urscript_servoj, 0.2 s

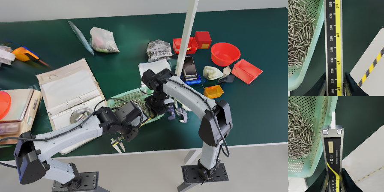R joints 36 104 97 -82 -15 92, 246 -74 162, -15 22 -96, -82 -57 0, 16. L joints -59 86 71 -54 -2 -4, 179 20 145, 21 -29 -93, -82 -58 -1, 21. Camera -134 -27 882, 57 -2 -82, -6 -100 -2
servoj([0.6354, 1.8216, 1.6967, -1.4384, -0.2652, 1.6001]) # right
rq_move(213) # right
servoj([-1.0284, 1.5002, 1.2370, -0.9409, -0.0308, -0.0696]) # left
rq_move(201) # left

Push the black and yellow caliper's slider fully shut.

servoj([0.6320, 1.8173, 1.6938, -1.4362, -0.2538, 1.5966]) # right
rq_move(255) # right
servoj([-1.0298, 1.3844, 1.1559, -0.9610, -0.0250, -0.0733]) # left
